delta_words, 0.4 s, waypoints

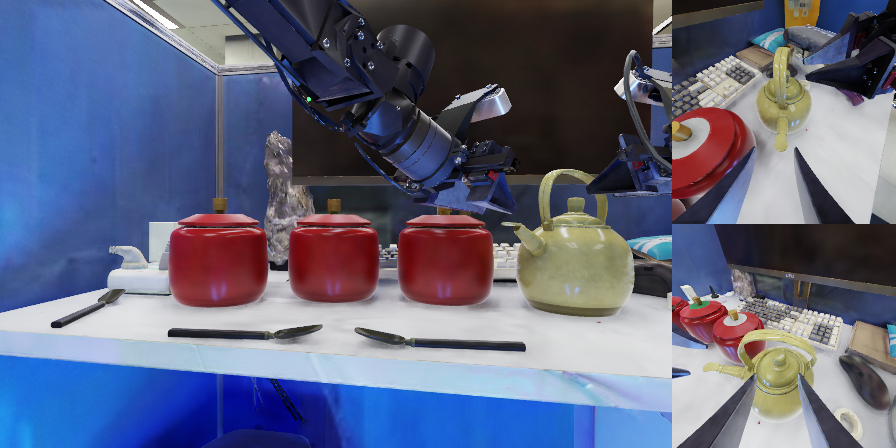R 311 -29 496, -39 34 86, 91 0 41, 45. L 173 -7 486, 78 49 39, 45 0 -89, 43. Camera 116, 0 3 100, 100 -1 0

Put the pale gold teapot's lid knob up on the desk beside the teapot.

R left 15 down 16 away 35 tipaway 0 close 1 L right 44 down 32 away 17 tipnear 1 cw 1 close 1
